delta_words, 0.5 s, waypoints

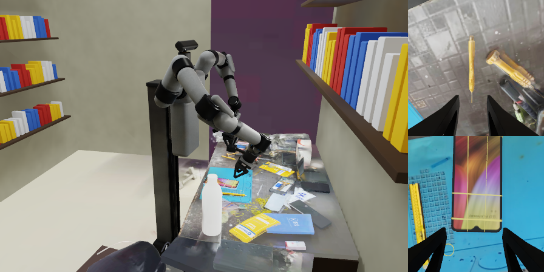R 157 652 1275, -48 86 15, 32 1 95, 57. L 151 650 1601, 1 100 -1, 50 0 86, 29. Base. Camera 725, 0 34 94, 100 0 0

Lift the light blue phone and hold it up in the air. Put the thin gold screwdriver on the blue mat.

R left 15 down 36 away 9 cw 1 tipright 1 open 33 L left 2 down 50 near 2 tipleft 1 close 1 B500500500
